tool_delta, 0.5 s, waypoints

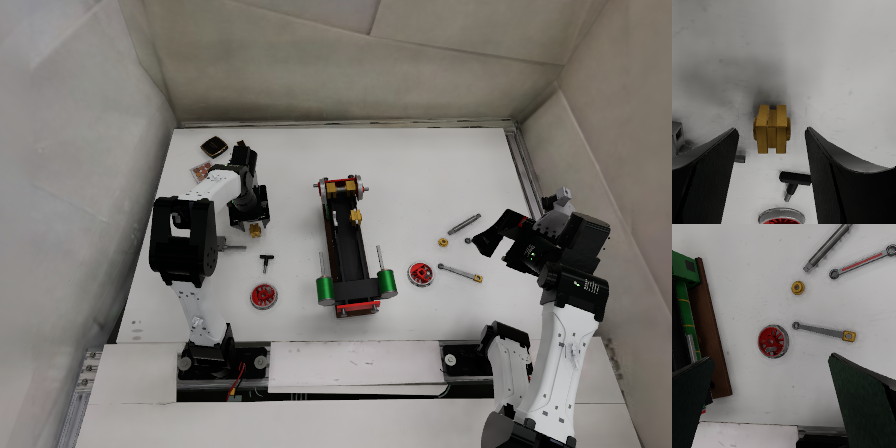R 338 727 377, -19 58 79, 89 44 -12, 95. L -235 915 542, -4 97 25, 99 0 17, 55. Camera 953, 0 86 51, 100 0 0

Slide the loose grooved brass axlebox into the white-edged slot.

R500499500501500501500 L496500513499497500501
